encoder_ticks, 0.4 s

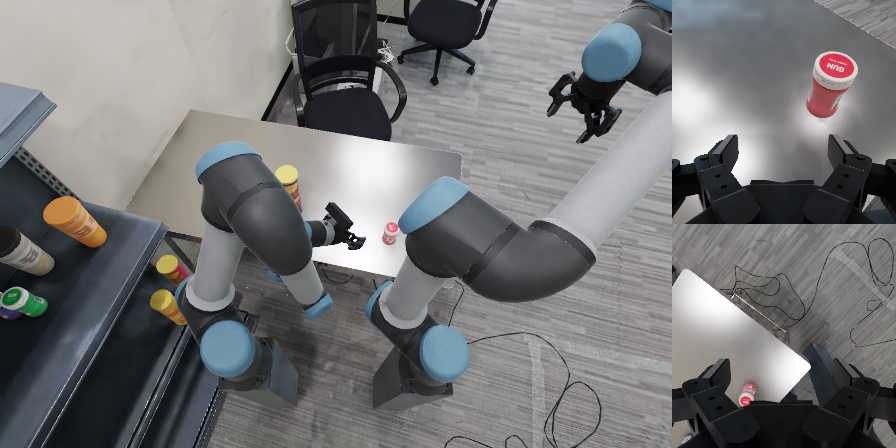R joints -225 -85 65 -70 -90 17, 452 -512 514, 0 0 -100, -88 -47 0, 85. L joints -232 -63 147 -221 -91 -3, 398 -52 96, 43 -59 -68, -78 -63 5, 75. Camera -160 -2 1124, 49 1 -87, 2 -100 0
-512,1080,2790,1249,1024,2240,85,-595,1334,3719,-466,1014,2014,75

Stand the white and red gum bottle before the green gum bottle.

-512,1080,2790,1249,1024,2240,85,-636,1380,3697,-520,1026,2027,75
